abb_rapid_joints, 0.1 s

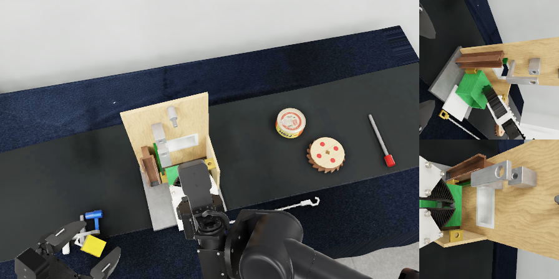R joints -15 -17 50 -98 -57 29 -58, 504 -6 103, 70 4 -71, 5 -100 0, 11. L joints 8 36 -20 -79 18 -11 -32, 410 187 135, 61 -67 -42, -74 -68 0, 84. Camera 151 24 1007, 43 -10 -90, -22 -97 0
T_ROB_R: MoveAbsJ [-14.8,-17.2,50.4,-97.7,-56.7,28.8,-57.6], vmax, fine, tool0;
T_ROB_R: g_MoveTo 10.7;
T_ROB_L: MoveAbsJ [8.0,36.4,-19.6,-79.2,17.7,-11.5,-31.8], vmax, fine, tool0;
T_ROB_L: g_MoveTo 83.6;

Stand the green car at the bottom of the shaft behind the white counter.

T_ROB_R: MoveAbsJ [-15.7,-16.4,50.3,-96.2,-56.7,28.9,-57.0], vmax, fine, tool0;
T_ROB_R: g_MoveTo 0.0;
